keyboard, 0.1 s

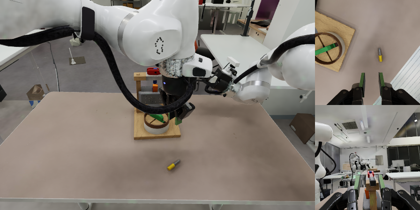R 165 324 675, -90 -44 -4, -6 1 100, 34. L 66 365 410, 8 100 2, 55 -2 -83, 30. Camera 563, 2 61 79, 100 -3 0

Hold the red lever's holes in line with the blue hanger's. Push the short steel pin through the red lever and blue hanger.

R> a2 f1 w2 j1 x1 L> a1 f13 s6 q1 j1
